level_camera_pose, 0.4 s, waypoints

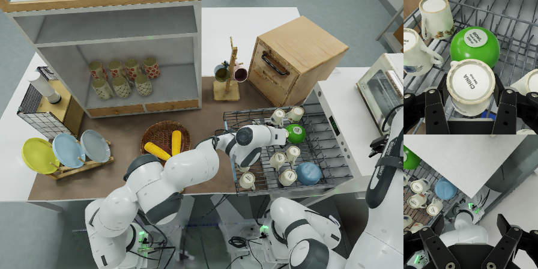R 592 659 254, 0 100 -1, 72 -1 -70, 88. L 389 910 504, 68 63 37, 48 0 -87, 55. Camera 1090, 0 87 49, 100 0 0
R648665314500600499572499430088 L597727376568563537548500413055

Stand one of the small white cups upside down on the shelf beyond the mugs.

R648665313500600499571500430088 L597722377567564538549501413015
